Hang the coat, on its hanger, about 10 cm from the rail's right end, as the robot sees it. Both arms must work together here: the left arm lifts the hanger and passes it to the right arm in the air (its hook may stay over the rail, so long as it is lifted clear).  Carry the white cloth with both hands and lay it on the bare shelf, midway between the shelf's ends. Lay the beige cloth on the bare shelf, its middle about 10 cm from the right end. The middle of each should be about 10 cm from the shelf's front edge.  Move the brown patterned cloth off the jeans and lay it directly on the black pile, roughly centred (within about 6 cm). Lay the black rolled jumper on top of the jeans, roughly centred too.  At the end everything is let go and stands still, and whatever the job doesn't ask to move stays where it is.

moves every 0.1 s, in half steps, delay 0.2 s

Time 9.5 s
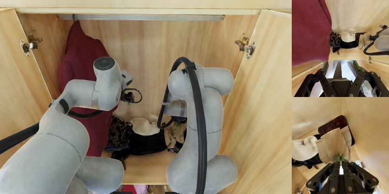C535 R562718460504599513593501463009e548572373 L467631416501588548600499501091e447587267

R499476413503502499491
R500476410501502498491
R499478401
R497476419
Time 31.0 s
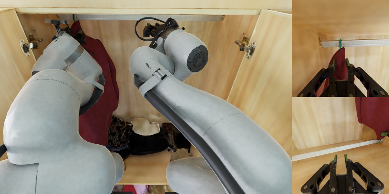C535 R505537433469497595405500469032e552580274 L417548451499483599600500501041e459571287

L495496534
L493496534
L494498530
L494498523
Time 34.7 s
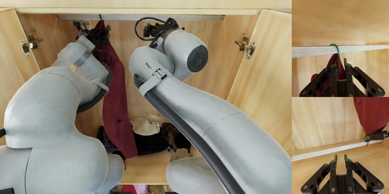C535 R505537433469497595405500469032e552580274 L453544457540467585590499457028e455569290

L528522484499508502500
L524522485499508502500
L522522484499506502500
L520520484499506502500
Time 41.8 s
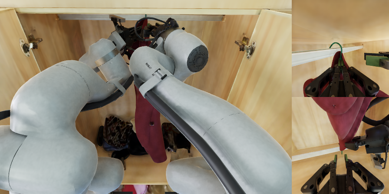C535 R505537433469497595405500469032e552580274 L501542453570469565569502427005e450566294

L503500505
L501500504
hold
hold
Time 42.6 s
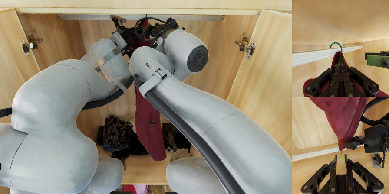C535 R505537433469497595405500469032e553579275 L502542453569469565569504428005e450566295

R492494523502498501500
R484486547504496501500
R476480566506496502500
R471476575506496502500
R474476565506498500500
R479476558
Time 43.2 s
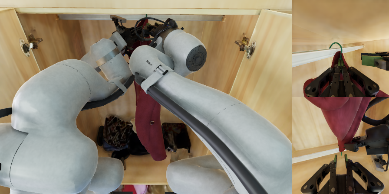C535 R504537438467495594406499467032e556575281 L502542453569469565569504428005e450566295

R482476549
R484474541
R488476530
R491478527
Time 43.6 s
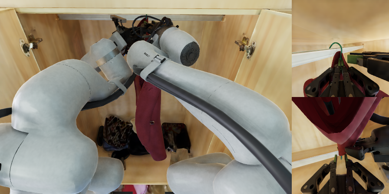C535 R501537445467495594406499467032e557570289 L502542453569469565569504428005e450566295

R492480523
R492480523
R492480523
R492480525
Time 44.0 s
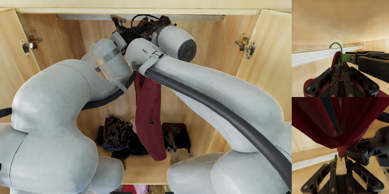C535 R500536448467495594406499467032e557568293 L502542453569469565569504428005e450566295

R492482523
R494482517
R496482511
R497482508
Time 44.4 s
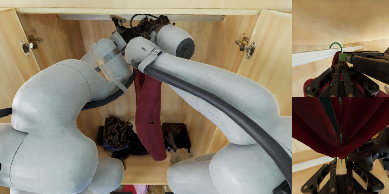C535 R499536451467495594406499467032e556567295 L501542453569469565569504428005e450566295

R498484506
R499484504
R499486504
R499490504
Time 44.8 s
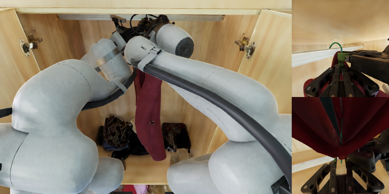C535 R499535451467494594406500467032e556566296 L502542453569469565569504428005e450566295

R499496502
hold
hold
hold
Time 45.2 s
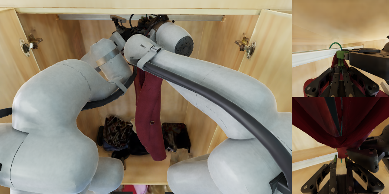C535 R499534452467493594406501467032e556566297 L502542453569469565569504428005e450566295

hold
R501500498499500502468
R501500498499500502468
R501502498499500502471
R501502498499500502481
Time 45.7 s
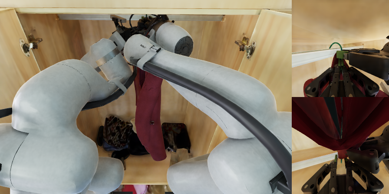C535 R499534452467493594406501467019e556566297 L502542453569469565569504428005e450566295

R503502499499500502492
R504502499499500502494
R504502499500500500494
R504502499500500500494
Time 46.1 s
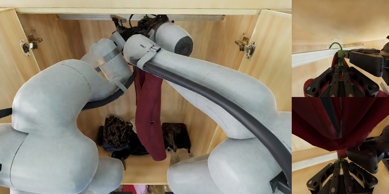C535 R498534452467493594406500467006e556566297 L502542453569469565569504428005e450566295

hold
hold
hold
hold
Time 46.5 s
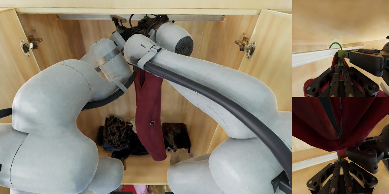C535 R498534452466493594406500466006e556566297 L502542453569468565569503428005e450566295

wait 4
R504498501 L497506501
R504494501 L497508501
R504488501 L497512501
R504484501 L497516501
R504484501 L497516501
R504484501 L497516501
R504484501 L497516501
R504484501 L497516501
R504484501 L497514501
R504482499 L500514500
R504482499 L500512500
R506480500 L500512500
R506480500 L500512500
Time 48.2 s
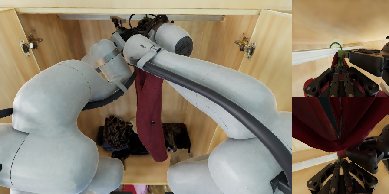C535 R498534452466494594406501466006e556566297 L501542453569468565569502428005e450566295

R506482500 L500510500501500504518
R506482500 L500508500501500504518
R506484500 L500506500499500504518
R496480492 L503514503499500504509
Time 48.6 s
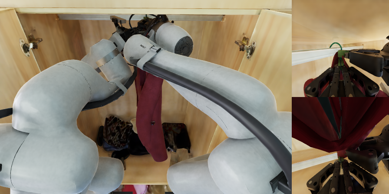C535 R499535452467494594406501467006e556566297 L501541453569467564569503428014e450566295

R489484490 L490516491
R485486489 L479516480
R485488489 L475516475
R485488489 L475518468496502505500
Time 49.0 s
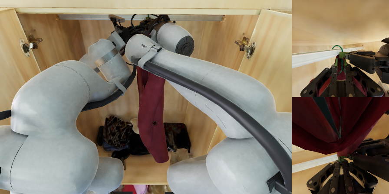C535 R500535453468494595405500468005e555566297 L499541452568466565570503428024e450567293

R485488487 L485528470494502506500
R485486487 L491540476493504508500
R485482487 L496548482491504508500
R485482487 L497550489491504510500
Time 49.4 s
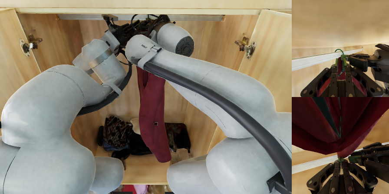C535 R501536453468495595405501468005e556566297 L494537447567464565570504429024e449569290

R487482487 L499550491491504510500
R493484489 L499548491491504510500
R500486494 L499548491491502508500
R504490499 L502546494491502508500
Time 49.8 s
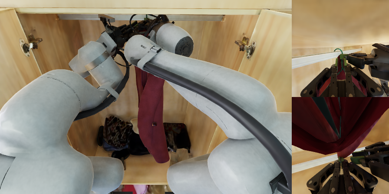C535 R498535451466494594406501466005e556566297 L492538445567464565570504429024e448571287

R505496504 L507546498491504508500
R503500505 L509544503491504510500
R501502504 L511544506491504510500
R497502503 L512542508491504510500
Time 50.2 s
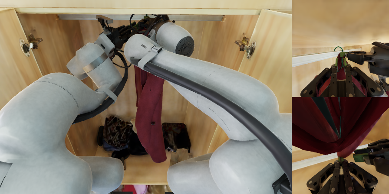C535 R499533451467493594406500467005e557566296 L490539443567464565570503429024e448572285

R497502503 L512542508491502508500
R497502503 L510536508494502506500
R497502503 L508524507496502505500
R497502503 L509512505
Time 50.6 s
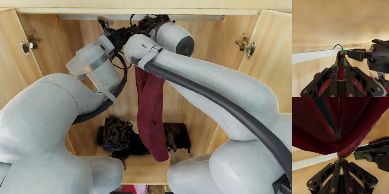C535 R499533451467493594406500467005e557566297 L491543444569468565570503428024e448572285

L507504504
L503498503
L501496503
L499494502
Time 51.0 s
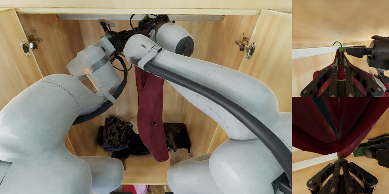C535 R499534451467493594406500467005e557566297 L492545444570469565569503428024e448571285

L499494502
L499494502
L499496502
L499496502
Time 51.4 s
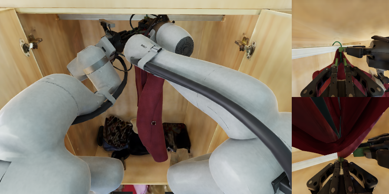C535 R499534451467493594406500467005e557566297 L492544444570469565569503427024e448571285

L499496504
hold
hold
hold
hold
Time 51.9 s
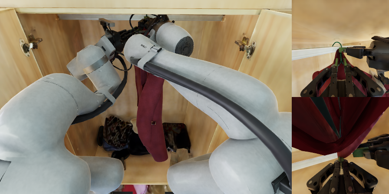C535 R499534451467493594406500467005e557566297 L492544444570469565569503427024e448571286

hold
R523500501500506500495 L500518506483496501500
R544500500500510500495 L499536515468494502500
R565500500500514500495 L502550520453490501500
R577500496499516502495 L503552522447490501500
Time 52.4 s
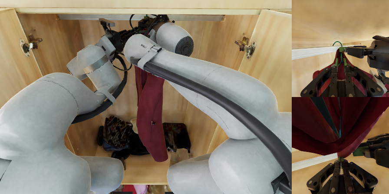C535 R500534452468493594405500468005e556566297 L491546445569473567569500428024e447571286

R588502489497516501495 L506552521443488500500
R594506485497516501495 L503554522443488500500
R601512483496516501495 L501554523443486500500
R603520481496514501495 L500556525441486499500
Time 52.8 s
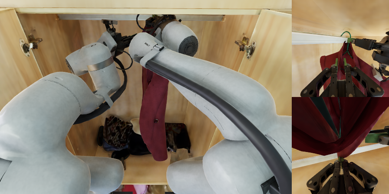C535 R513531454478491597403501478005e553567294 L492555448567496574573482434024e448571286

R607524483494514500495 L498556525441484499500
R607524483494514500495 L496556526441484499500
R605524482494514498495 L493558527443482500500
R603522481494514498495 L494560525443484500500
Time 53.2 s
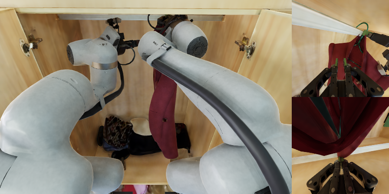C535 R527531454486490599401499486005e552568292 L492563451564516575575468443024e450570288

R602522483492512497495 L494570525442484502500
R601522483492512497495 L491580527442486504500
R590522483493510496495 L491590527448486506500
R577522483495508496495 L491596527453488508500
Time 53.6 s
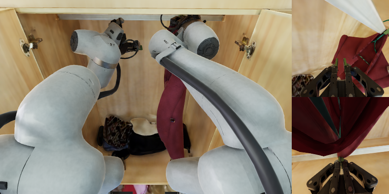C535 R542531454495491599400498495005e552569290 L491572454558538572580456458024e455568292

R564522485495506496495 L491600527459488510500
R543522485495504496495 L494576519470490507500
R542522487495504496495 L492576516470490507500
R545520485495504496495 L489580513470492509500
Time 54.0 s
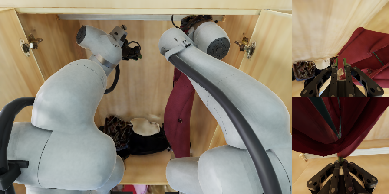C535 R554531454501491600400498501005e552569290 L490587458552555565584454472024e459566298

R553522486495506496495 L487592513465490511500
R542520487495504496495 L488574511472492510500
R525524487495502496495 L488576511472490510500
R509528490 L488578511470490509500
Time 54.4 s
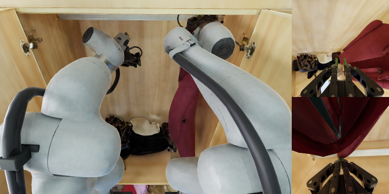C535 R561532454505491599400499505005e552569290 L489598460548565559587455479024e460564303

R501532492495496496495 L486590510467490510500
R499530491495496496495 L489572509472492508500
R496530492 L488574511472492510500
R494530492 L488578511470490509500
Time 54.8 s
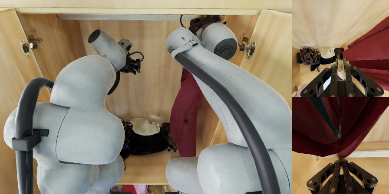C535 R563533454506492600400499506005e552569290 L487610461543575551590458487024e461563309

R492530493 L485590512467490512500
R492528493 L488572511472490508500
R492524491 L488574511470490507500
R492520491 L486578510470490509500
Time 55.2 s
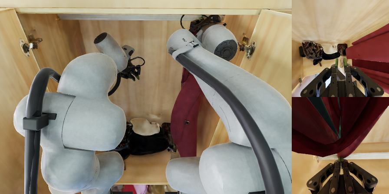C535 R563535454506493600400499505005e553569290 L486622463537583542592462494024e461561316

R493518489 L486588510467490512500
R495516490 L489570509472490508500
R495516490 L490572511472490508500
R495514490 L488576511470490509500
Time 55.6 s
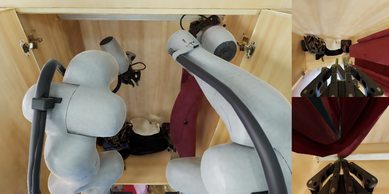C535 R563536454505493600400499505005e554569290 L484634464531590532594467501024e460560325

R495510490 L485586512467490512500
R497504491 L490568511472492508500
R497502495 L491570514470490507500
L489574513470490509500
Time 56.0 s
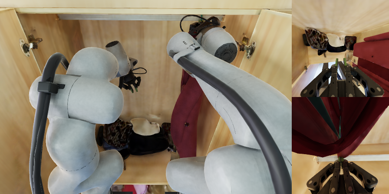C535 R562537453504493600400500504005e555570289 L482646466525595521596473508024e457560335

L487582513467490510500
L492564512473490506500
L493568515473490506500
L491570516470490509500
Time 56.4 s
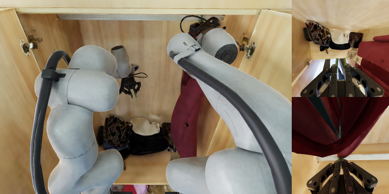C535 R562537453504493600400500504005e555570288 L480658467519598509597480513024e452562347

L492580518467490510500
L498562518472490508500
L501566522472490508500
L501570523470490509500
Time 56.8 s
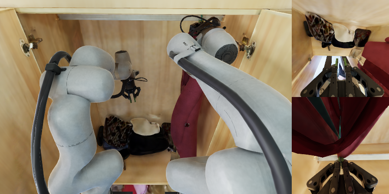C535 R562537453504493600400500504005e555570288 L478670469513599496598487518024e447566360

L498576525467490512500
L499560523474490508500
L499564529481488506500
L496566530485486506500
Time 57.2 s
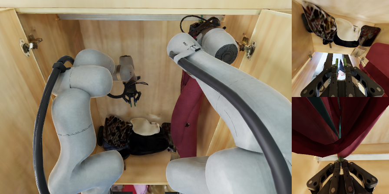C535 R562537453504493600400500504005e555570288 L478682471509598483598495522024e444573373

L494572532487484506500
L496554524490486505500
L499558527499484502500
L499560534506482500500
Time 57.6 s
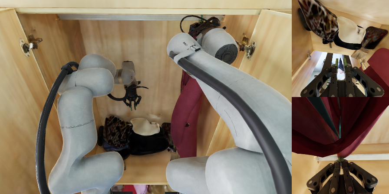C535 R562537453504493600400500504005e555570288 L477695475508597477596499527024e442581384

L499570540513478500500
L498554533513482500500
L499560534513480498500
L501564536515480499500
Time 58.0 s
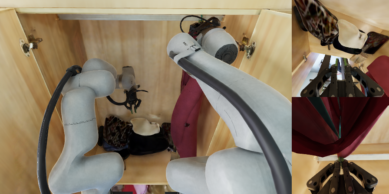C535 R562537453504493600400500504005e555570288 L477705480510598481594497534024e442586388

L500568538515478499500
L501558528513482498500
L502550526513482500500
L501540523511484499500
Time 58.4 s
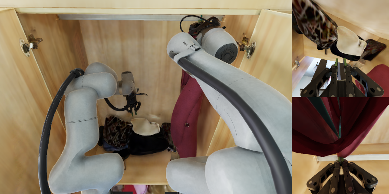C535 R562537453504493600400500504005e555570288 L477715485512598488591494540024e442591392

L499532523511484499500
L499524521511486499500
L498518518508488501500
L499514516506488500500
